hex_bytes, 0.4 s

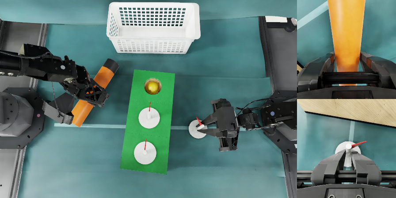R 160 659 98, -72 69 -6, -9 -1 100, 8. L -202 660 206, -2 100 0, -88 -2 48, 46. Camera 690, -1 96 29, 100 1 0

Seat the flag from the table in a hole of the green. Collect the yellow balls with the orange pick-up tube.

8188047CB800800800FFF7F68055AC8108027FFFFF
